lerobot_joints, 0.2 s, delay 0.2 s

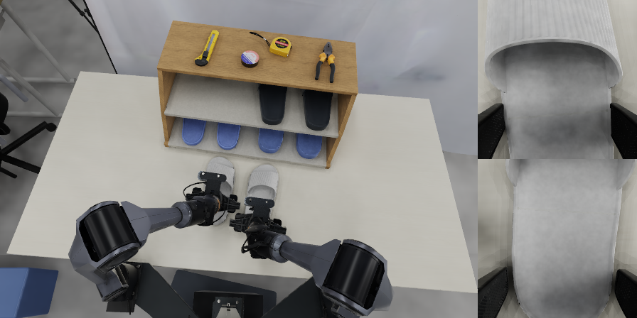R joints 57 103 -40 -47 30 109, 198 -69 13, 42 -3 -91, -7 -100 0, 85. L joints -55 106 -45 50 23 -92, 263 65 14, 43 -6 -90, -9 -100 2, 85. Camera 2 -4 893, 42 1 -91, 8 -100 3
{"right_j1.pos": 56.9, "right_j2.pos": 103.3, "right_j3.pos": -40.2, "right_j4.pos": -47.0, "right_j5.pos": 29.7, "right_j6.pos": 108.7, "right_grip.pos": 86, "left_j1.pos": -55.1, "left_j2.pos": 106.2, "left_j3.pos": -44.7, "left_j4.pos": 49.9, "left_j5.pos": 22.9, "left_j6.pos": -91.6, "left_grip.pos": 85}

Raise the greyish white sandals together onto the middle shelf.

{"right_j1.pos": 56.8, "right_j2.pos": 103.7, "right_j3.pos": -40.1, "right_j4.pos": -47.0, "right_j5.pos": 29.6, "right_j6.pos": 109.1, "right_grip.pos": 32, "left_j1.pos": -54.7, "left_j2.pos": 106.1, "left_j3.pos": -43.9, "left_j4.pos": 49.6, "left_j5.pos": 23.2, "left_j6.pos": -91.2, "left_grip.pos": 43}
